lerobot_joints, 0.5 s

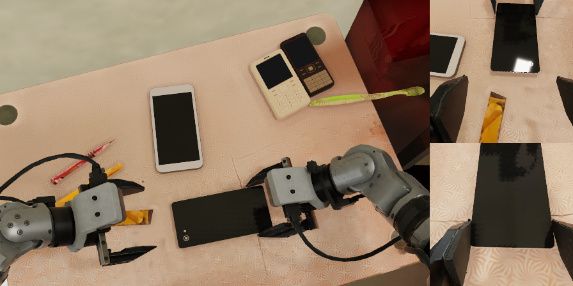R joints -30 -47 44 29 22 -20 60, 228 -107 10, -1 79 -62, 100 0 -1, 71. L joints -51 68 -71 1 -44 -4 -42, 240 61 67, 2 -82 -57, -100 -3 2, 79. Camera 98 -10 735, 32 -7 -94, -22 -98 0
{"right_j1.pos": -29.6, "right_j2.pos": -46.7, "right_j3.pos": 44.1, "right_j4.pos": 29.2, "right_j5.pos": 21.9, "right_j6.pos": -20.1, "right_j7.pos": 59.8, "right_grip.pos": 88, "left_j1.pos": -51.2, "left_j2.pos": 67.8, "left_j3.pos": -71.2, "left_j4.pos": 0.6, "left_j5.pos": -43.8, "left_j6.pos": -4.3, "left_j7.pos": -41.6, "left_grip.pos": 98}

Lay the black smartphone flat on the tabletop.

{"right_j1.pos": -30.1, "right_j2.pos": -46.3, "right_j3.pos": 44.3, "right_j4.pos": 30.2, "right_j5.pos": 21.6, "right_j6.pos": -20.0, "right_j7.pos": 59.8, "right_grip.pos": 37, "left_j1.pos": -54.3, "left_j2.pos": 53.7, "left_j3.pos": -74.2, "left_j4.pos": -1.1, "left_j5.pos": -40.4, "left_j6.pos": 5.6, "left_j7.pos": -32.8, "left_grip.pos": 100}
